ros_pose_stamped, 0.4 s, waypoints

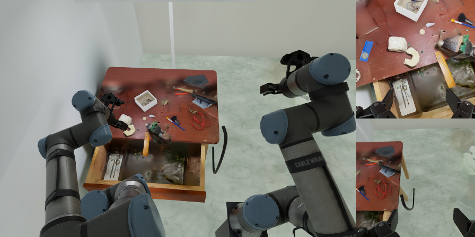R 374 -368 439, 50 0 -87, -2 -100 -2, 88. L 369 295 195, 25 -8 -96, -33 -94 -1, 88. Camera -171 -31 1068, 56 3 -83, 3 -100 -2
right_pose: {position: {x: 0.3741, y: -0.3681, z: 0.4387}, orientation: {x: -0.966, y: 0.014, z: -0.258, w: 0.006}}
right_gripper: {position: 0.0876}
left_pose: {position: {x: 0.3686, y: 0.2950, z: 0.1955}, orientation: {x: 0.977, y: -0.166, z: 0.134, w: 0.019}}
left_gripper: {position: 0.0876}

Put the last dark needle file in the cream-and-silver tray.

left_pose: {position: {x: 0.3704, y: 0.2930, z: 0.2014}, orientation: {x: 0.975, y: -0.171, z: 0.138, w: 0.024}}
